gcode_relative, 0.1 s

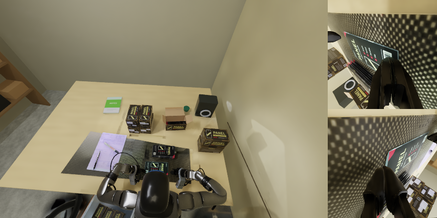R 188 -86 21, 20 68 -71, -7 73 68, 0. L 191 106 20, 10 -69 -72, 17 73 -67, 0. Camera -72 -17 1042, 64 0 -77, 2 -100 2

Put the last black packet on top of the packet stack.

T1 G91 G1 X0.0 Y0.0 Z0.0 A0.0 B-0.2 C0.0 S0.0
T2 G91 G1 X-0.1 Y-0.5 Z-0.3
